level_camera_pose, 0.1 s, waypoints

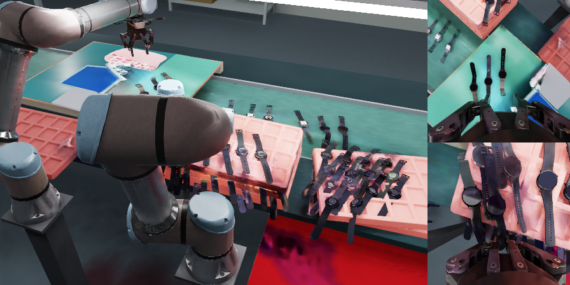R -123 827 931, 0 100 0, 100 0 -5, 17. L -325 681 1536, 0 100 0, -93 0 -38, 60. Camera 940, 0 61 79, 100 0 0
R469707483500600500600500495017 L419670634500600500407500462060

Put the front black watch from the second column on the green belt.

R470690483500600500600500495000 L419670634501600500407501462060
